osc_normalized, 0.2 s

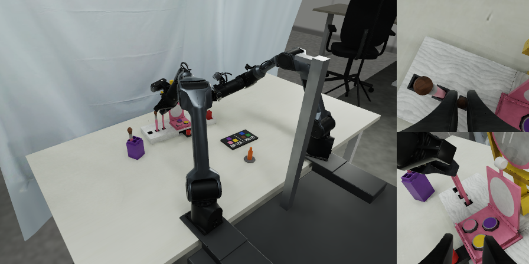R 453 -44 143, 33 88 -35, 81 -45 -38, 23. L 500 131 123, 53 17 -83, 32 -95 1, 7. Camera -481 634 722, 69 -48 -54, -58 -82 0

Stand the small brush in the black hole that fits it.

[0.000, 0.000, 0.000, 0.000, 0.000, 0.000, 0.54, -0.001, 0.003, -0.028, 0.000, 0.000, 0.000, 1.00]
